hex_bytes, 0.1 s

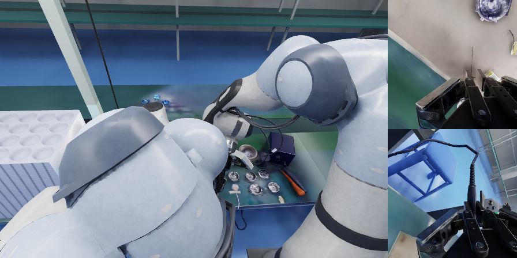R 89 650 303, -29 41 -87, -49 -84 -23, 16. L -121 722 479, -1 100 -1, -68 -1 -74, 14. Camera 742, 3 70 71, 100 -4 0

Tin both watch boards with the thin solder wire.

800800800800800800FFD7FE801810800800800D4F
